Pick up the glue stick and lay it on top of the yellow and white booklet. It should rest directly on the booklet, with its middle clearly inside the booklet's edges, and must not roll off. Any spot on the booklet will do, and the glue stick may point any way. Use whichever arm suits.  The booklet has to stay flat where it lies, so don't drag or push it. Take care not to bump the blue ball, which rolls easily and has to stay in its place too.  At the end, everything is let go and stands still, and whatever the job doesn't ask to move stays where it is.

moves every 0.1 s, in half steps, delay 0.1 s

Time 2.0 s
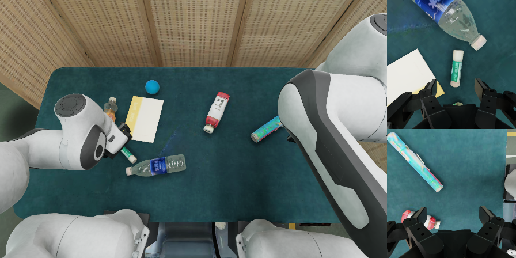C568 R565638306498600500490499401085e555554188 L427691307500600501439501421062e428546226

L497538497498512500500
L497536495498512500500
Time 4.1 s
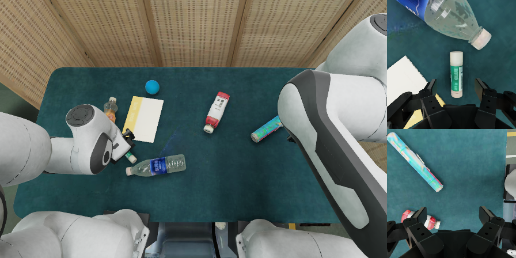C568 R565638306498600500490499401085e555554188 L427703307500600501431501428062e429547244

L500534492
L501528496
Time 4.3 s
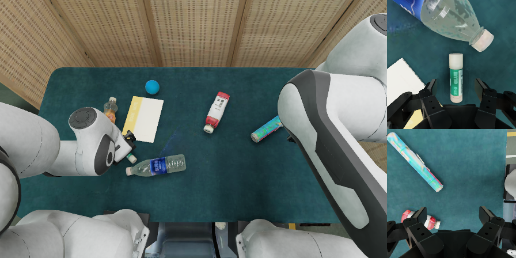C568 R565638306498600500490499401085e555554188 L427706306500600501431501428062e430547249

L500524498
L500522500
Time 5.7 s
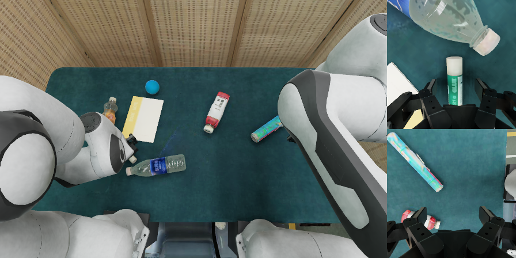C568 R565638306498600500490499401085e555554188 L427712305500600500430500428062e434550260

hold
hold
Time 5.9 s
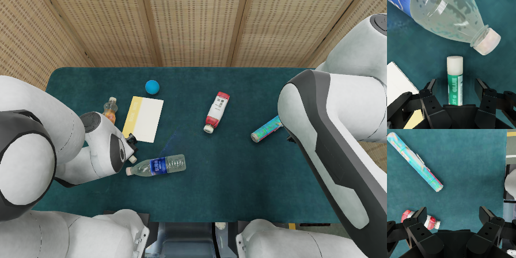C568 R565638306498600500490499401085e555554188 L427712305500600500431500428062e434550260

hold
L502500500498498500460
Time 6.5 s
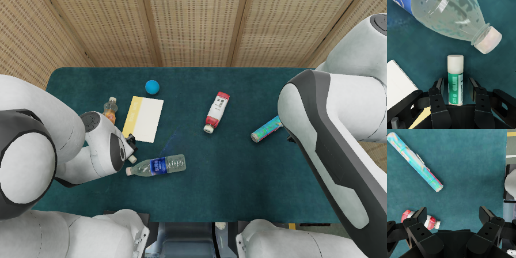C568 R565638306498600500490499401085e555554188 L427712306500600501431500427036e434550260

L505500497498500500469
L506486499498500500476
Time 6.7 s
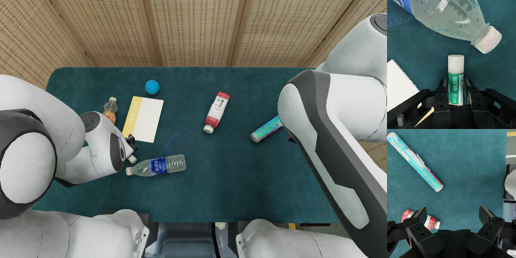C568 R565638306498600500490499401085e555554188 L427712306500600501431500427024e434550260

L506474499498500500476
L514444517498498498476
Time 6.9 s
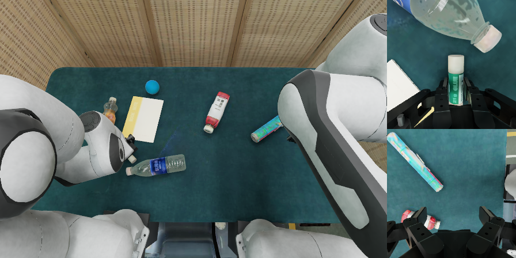C568 R565638306498600500490499401085e555554188 L426712306499600500431500428024e434550260

L524416536
L532414561499494496490
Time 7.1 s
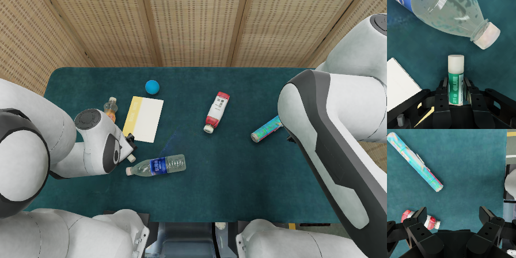C568 R565638306498600500490499401085e555554188 L426710307499600499430499428024e432549257

L537422576
L540440579
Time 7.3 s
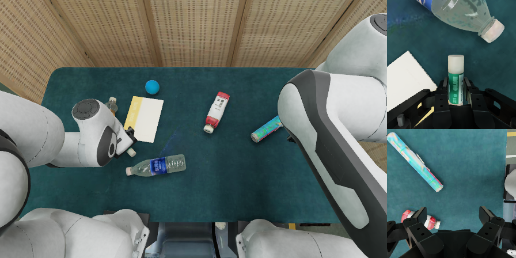C568 R565638306498600500490499401085e555554188 L427705311499600500431499428024e431548252

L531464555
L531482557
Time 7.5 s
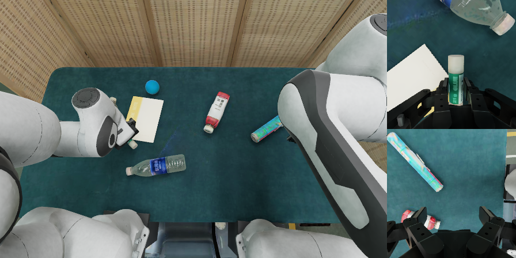C568 R565638306498600500490499401085e555554188 L430699319500600502431501428024e430547249

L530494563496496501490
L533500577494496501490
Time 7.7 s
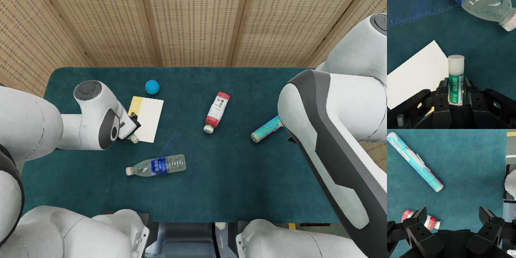C568 R565638306498600500490499401085e555554188 L432697324501600502431502428022e431547250

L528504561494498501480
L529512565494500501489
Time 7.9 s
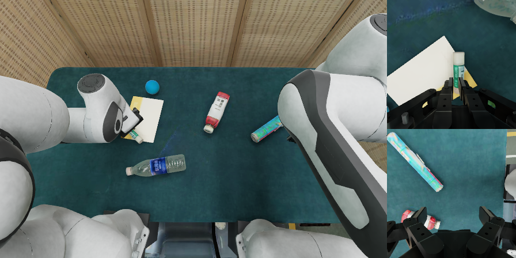C568 R565638306498600500490499401085e555554188 L434697330501600503432502427006e433548253

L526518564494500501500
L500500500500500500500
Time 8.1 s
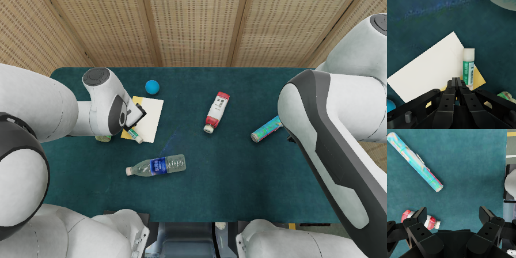C568 R565638306498600500490499401085e555554188 L436697335501600503432502427001e435549257

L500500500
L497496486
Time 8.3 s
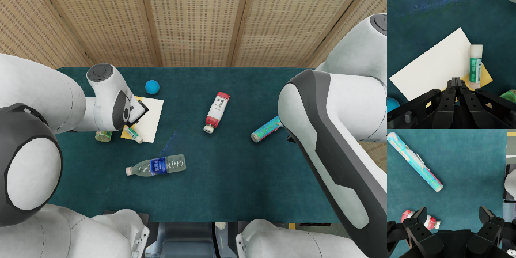C568 R565638306498600500490499401085e555554188 L436698337500600503432502427001e436550260

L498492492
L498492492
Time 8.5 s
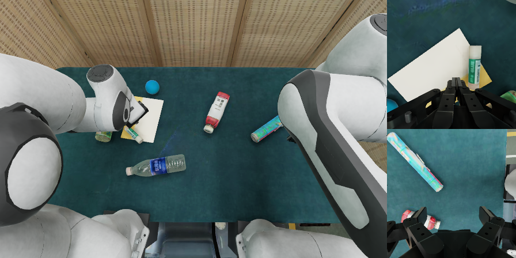C568 R565638306498600500490499401085e555554188 L436699337500600502432502427001e436550260

L495492485502500500540
L493492479500500500540
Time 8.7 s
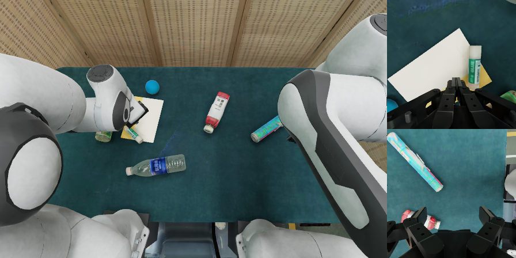C568 R565638306498600500490499401085e555554188 L436699337500600502432502427003e436550260

L485494460500498500540
L477494442500498498540
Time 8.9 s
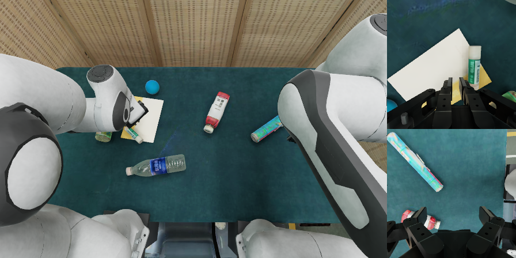C568 R565638306498600500490499401085e555554188 L436699336500600502432502427017e436550260

L473504432498498498540
L473512432500498500532
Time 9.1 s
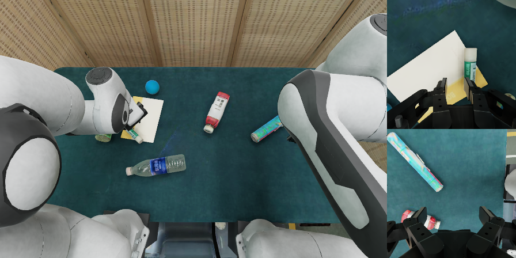C568 R565638306498600500490499401085e555554188 L435700333500600501433501426034e436550259

L478510447500500500523
L488518464502500500515
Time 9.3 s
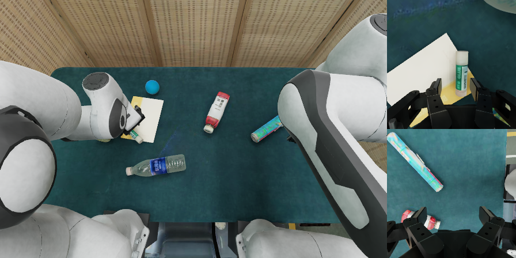C568 R565638306498600500490499401085e555554188 L433702329500600500434500425051e435550259

L493520479502500500506
L495524489
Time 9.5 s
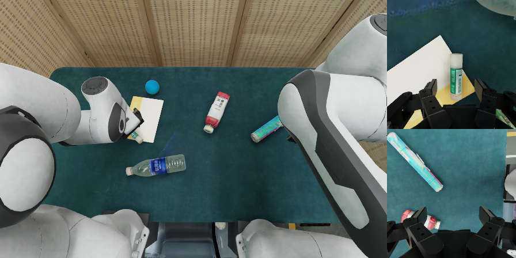C568 R565638306498600500490499401085e555554188 L432703327501600499433500425062e435550259

L498528490
L500526492
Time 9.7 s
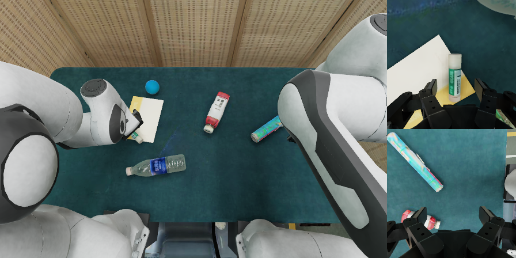C568 R565638306498600500490499401085e555554188 L432704326501600500434501425062e436550260

L501524494
L499522496
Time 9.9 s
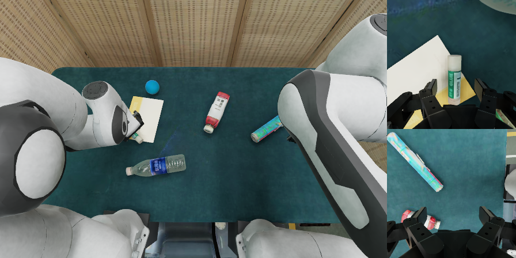C568 R565638306498600500490499401085e555554188 L432706326501600500434501425062e436551262

L498520498
L498520498
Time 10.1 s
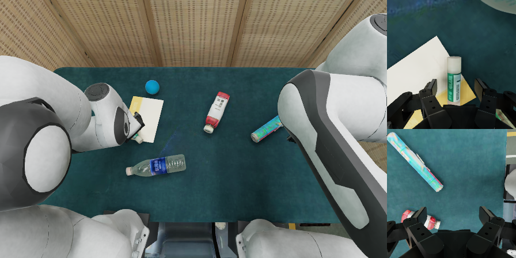C568 R565638306498600500490499401085e555554188 L432708325501600500434500425062e437552264

L498514500
L498508502
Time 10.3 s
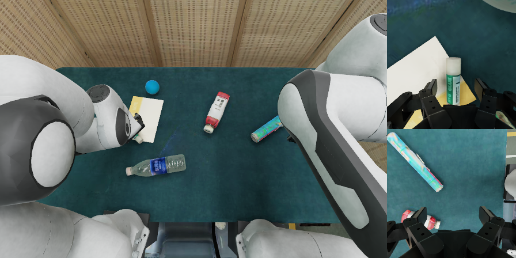C568 R565638306498600500490499401085e555554188 L432709325501600500434500425062e438552265

L499502504
L499500504
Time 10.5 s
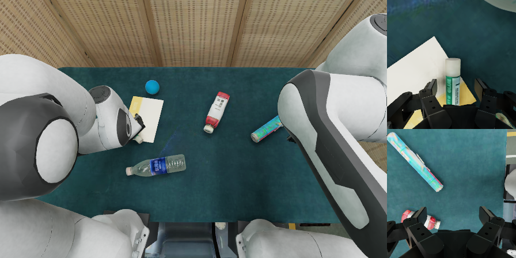C568 R565638306498600500490499401085e555554188 L432710325501600500434500425062e438553266

hold
hold
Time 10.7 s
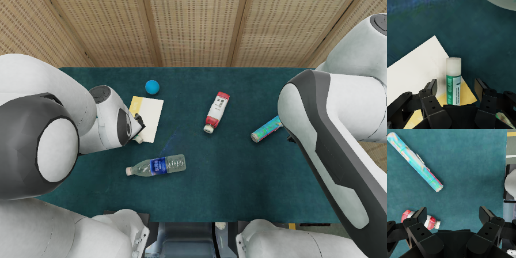C568 R565638306498600500490499401085e555554188 L432710325501600500434500425062e438553267

hold
hold
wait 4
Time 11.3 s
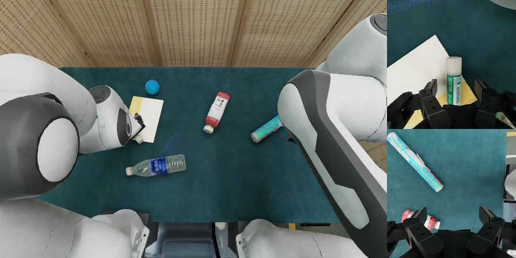C568 R565638306498600500490499401085e555554188 L432710325501600500434501425062e438553267

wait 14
L501502504500500500484
L499506506500500500484
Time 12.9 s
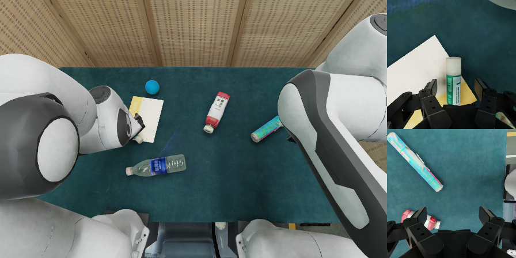C568 R565638306498600500490499401085e555554188 L432710325501600500434501425060e438553267

L499506506500500500487
L501506506
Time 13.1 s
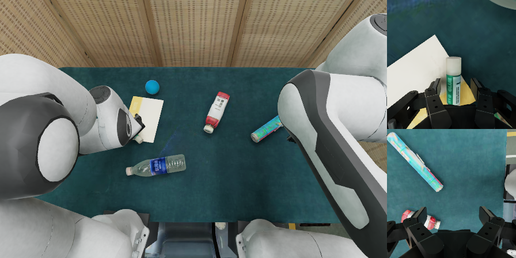C568 R565638306498600500490499401085e555554188 L432710325501600500434501425047e438553267

L501504506
L502502508
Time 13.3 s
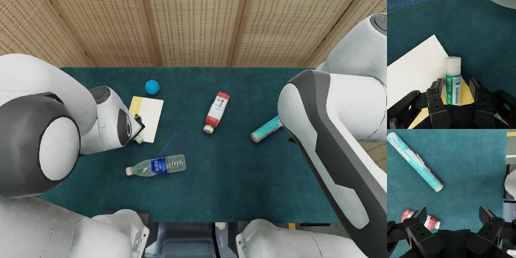C568 R565638306498600500490499401085e555554188 L432711325500600500434501425045e438553267

L502502508
L502502508
L502502508
L502502508
L502502508
L502502508
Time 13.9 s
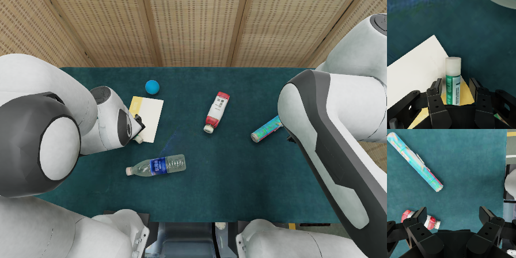C568 R565638306498600500490499401085e555554188 L432711325500600500434501425045e438553267

L501502506
L499502504
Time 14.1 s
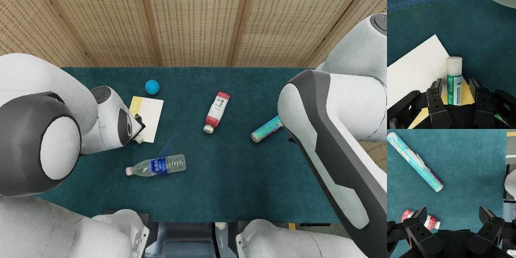C568 R565638306498600500490499401085e555554188 L432711326501600500434501425045e438553268

hold
hold
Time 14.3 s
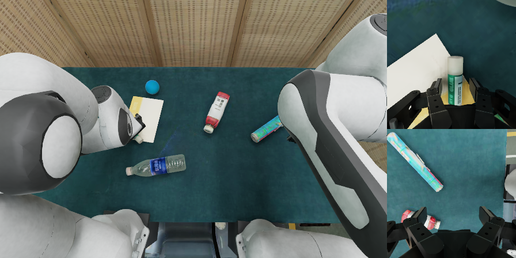C568 R565638306498600500490499401085e555554188 L432711326500600500434501425045e439553268

hold
hold
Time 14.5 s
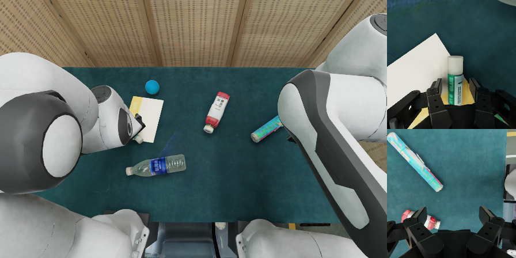C568 R565638306498600500490499401085e555554188 L432711326500600500434501425045e439554268

hold
L502498500500500500460
L502498500500500500460
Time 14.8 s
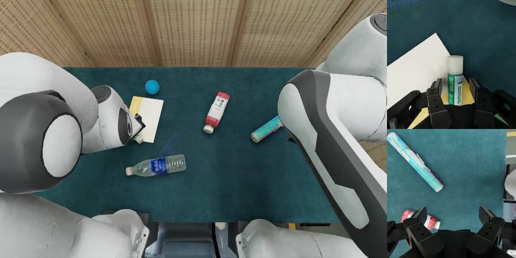C568 R565638306498600500490499401085e555554188 L432711326500600500434501425045e439554268

L502498500500500500460
L502498500500500500466
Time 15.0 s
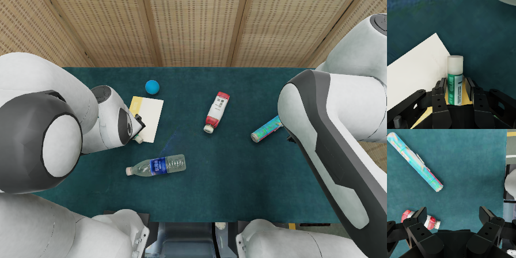C568 R565638306498600500490499401085e555554188 L432711326500600500434501425029e439554268

L502498500500500500475
L502498498500500500476
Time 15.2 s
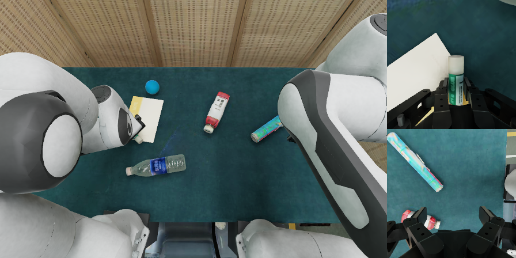C568 R565638306498600500490499401085e555554188 L432711326500600500434501425024e439554268

L502490498500500500476
L502482498500500500476
L506462507
L508440517
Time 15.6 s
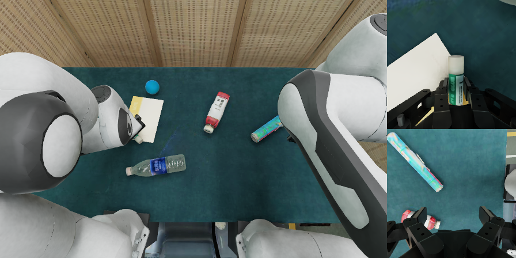C568 R565638306498600500490499401085e555554188 L432711327500600501433501425024e438553268

L519438541
L529444557
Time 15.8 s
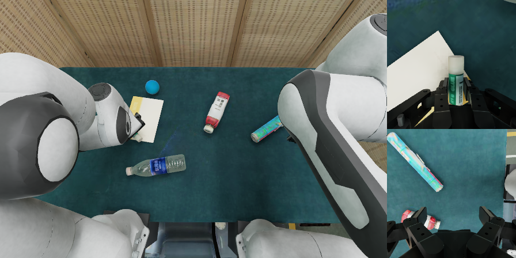C568 R565638306498600500490499401085e555554188 L432708329500600501433501426024e438553266

L528460553
L525480550
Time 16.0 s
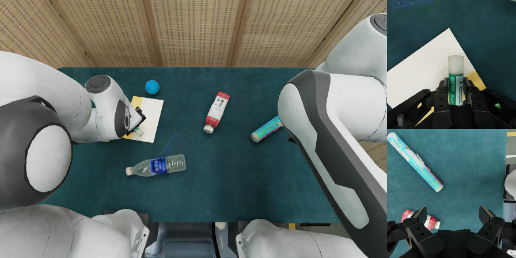C568 R565638306498600500490499401085e555554188 L433705332501600502433502426024e437552264

L520494545
L517502541494498501490
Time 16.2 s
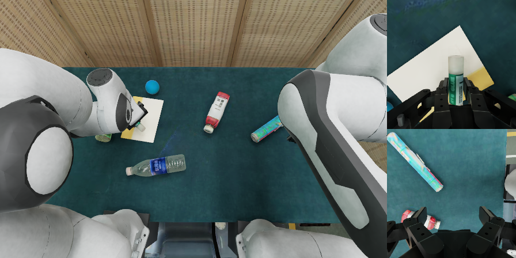C568 R565638306498600500490499401085e555554188 L436702338501600503433503426024e438552264

L516508537494498501490
L517508531494496501490
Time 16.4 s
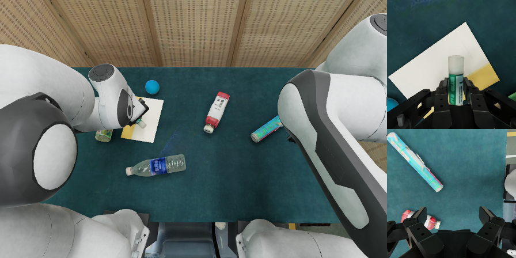C568 R565638306498600500490499401085e555554188 L437702341501600503432503427024e439552265

L515512523494496501490
L514514517494494501490
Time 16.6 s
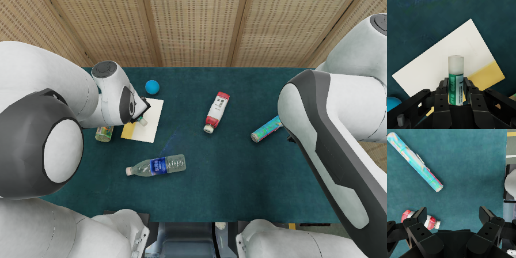C568 R565638306498600500490499401085e555554188 L437702343501600503432503427024e440553267

L511514514494494501490
L511514512494494499490
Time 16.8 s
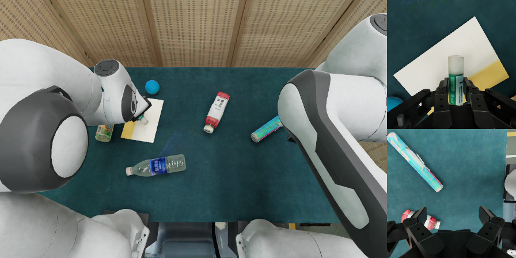C568 R565638306498600500490499401085e555554188 L438703345500600503432502427024e440554269

L511514512494494499490
L510512510496496499490
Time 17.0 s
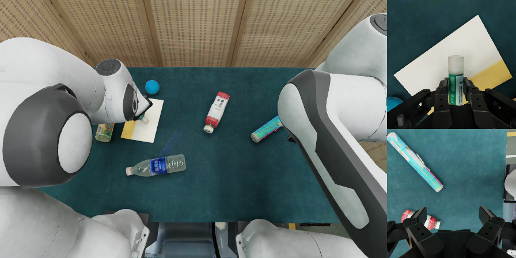C568 R565638306498600500490499401085e555554188 L439704346500600502432502427024e441555271

L507508505
L504504501
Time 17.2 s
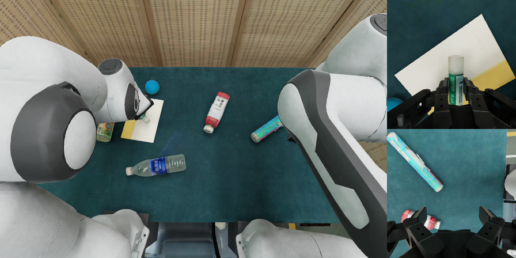C568 R565638306498600500490499401085e555554188 L439705347500600502432502426024e442556272

hold
hold
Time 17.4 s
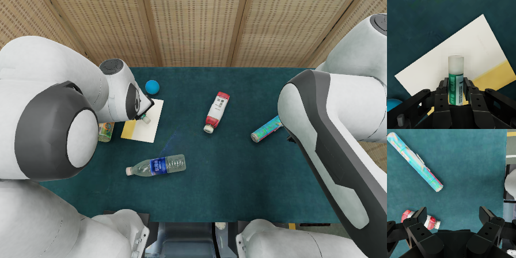C568 R565638306498600500490499401085e555554188 L440706347500600502432502426024e442556272

hold
hold
hold
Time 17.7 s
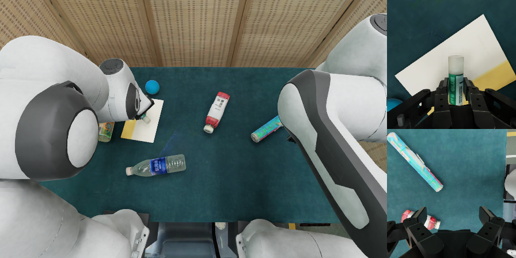C568 R565638306498600500490499401085e555554188 L440706347500600502433502426024e442556272

L500508498
L500514500
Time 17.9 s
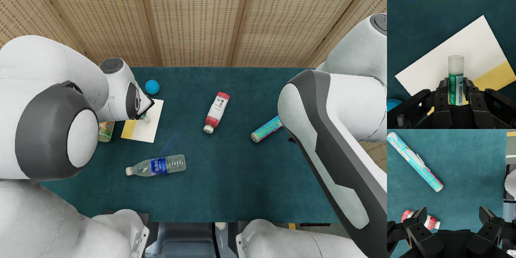C568 R565638306498600500490499401085e555554188 L440706347501600501433501426024e442556272

L500520500
L500520500
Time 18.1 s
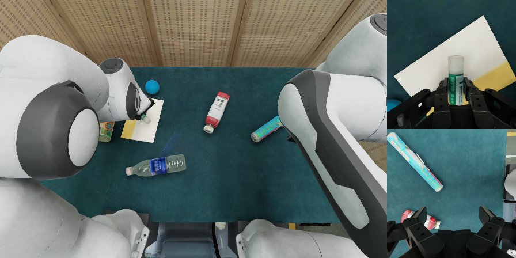C568 R565638306498600500490499401085e555554188 L440706347501600500433501425024e442556273

L498522502
L499522504
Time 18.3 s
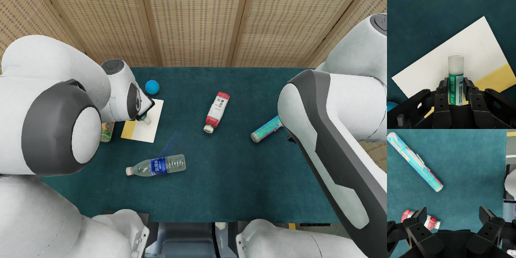C568 R565638306498600500490499401085e555554188 L440707346501600500434500425024e442557274

L497522507
L497516507
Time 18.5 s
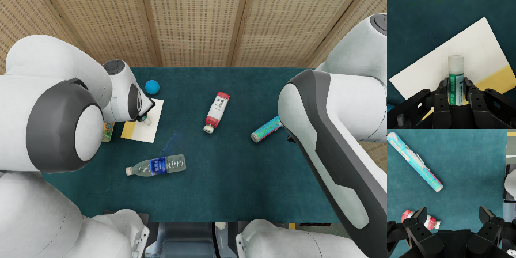C568 R565638306498600500490499401085e555554188 L440709346501600499434500425024e443558275

L496510509
L496506509504504501490
